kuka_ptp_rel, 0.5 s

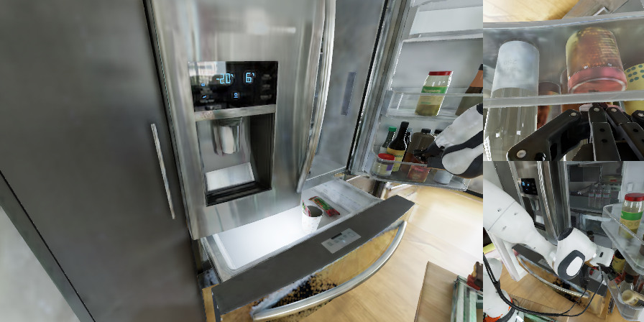R joints -63 -4 -5 -148 -32 184 32, 271 -517 126, 27 -60 -76, 92 40 1, 0. Camera 257 531 499, 66 -61 -43, -69 -73 -2

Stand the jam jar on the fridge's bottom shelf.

PTP_REL {A1 5.89, A2 -0.13, A3 -5.12, A4 -0.29, A5 5.03, A6 -0.25, A7 -4.54}
GRIP(0.3)
